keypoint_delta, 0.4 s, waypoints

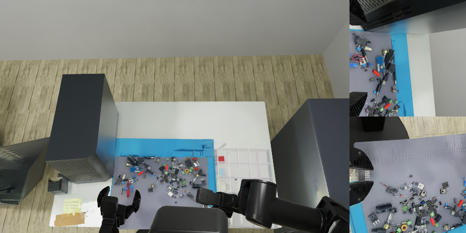R 109 1169 154, -40 91 9, 21 -1 98, 19. L -217 1156 222, 9 57 82, 99 2 -13, 105. Camera 1263, -1 91 42, 100 1 0

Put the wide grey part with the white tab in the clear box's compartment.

R602491472553516485538517472
